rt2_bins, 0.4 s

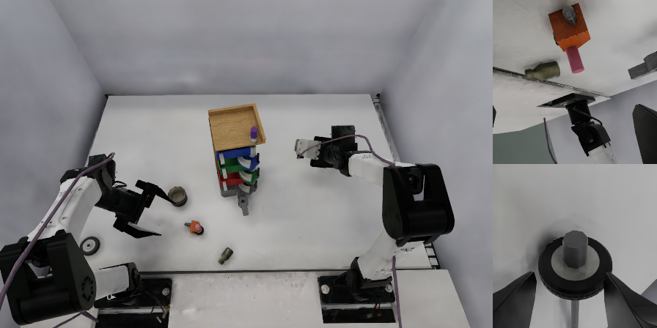R 435 -301 54, 67 9 -74, 74 -13 66, 46. L 182 230 105, 6 -51 -86, 88 -38 29, 92. Camera -109 9 852, 53 -2 -85, -2 -100 1

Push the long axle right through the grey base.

0 137 129 120 128 128 128 130 128 128 128 128 128 128 0
